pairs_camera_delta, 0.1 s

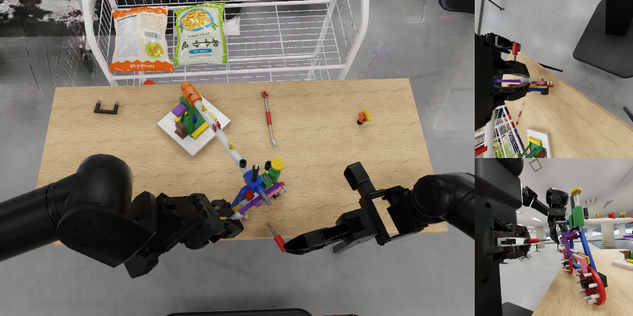R 101 177 701, -96 27 -8, 4 43 90, 13. L -7 124 733, 45 11 89, -54 -76 37, 13. Camera 846, 0 -38 -92

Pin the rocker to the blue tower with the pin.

R: position x=+0 y=+0 z=+0 grip=-13 | L: position x=-4 y=-3 z=+1 rotation rx=+0.1 ry=-0.2 rz=-0.1 grip=-13
